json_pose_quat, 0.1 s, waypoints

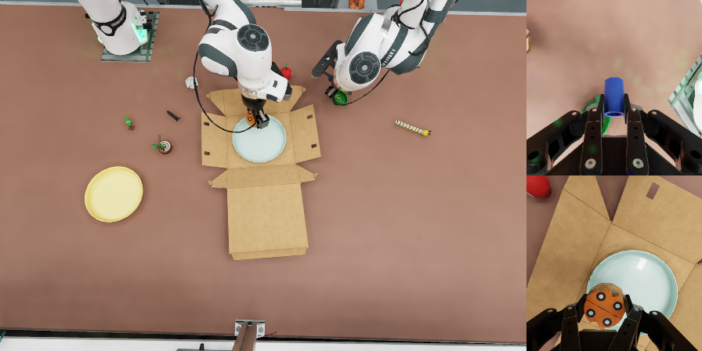R 353 -8 67, 0 -1 -100, 87 49 0, 63. L 202 273 67, -53 6 -85, -65 62 44, 27. Camera 838 29 927, -32 -1 -95, -2 100 0
{"right": {"position": [0.353, -0.008, 0.067], "rotation": [0.002, 0.506, 0.863, -0.002], "gripper": 0.063}, "left": {"position": [0.202, 0.273, 0.067], "rotation": [0.235, 0.413, -0.868, -0.143], "gripper": 0.027}}

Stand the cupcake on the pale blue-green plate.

{"right": {"position": [0.357, -0.005, 0.032], "rotation": [0.001, 0.506, 0.863, -0.001], "gripper": 0.050}, "left": {"position": [0.203, 0.273, 0.067], "rotation": [0.235, 0.412, -0.868, -0.144], "gripper": 0.014}}
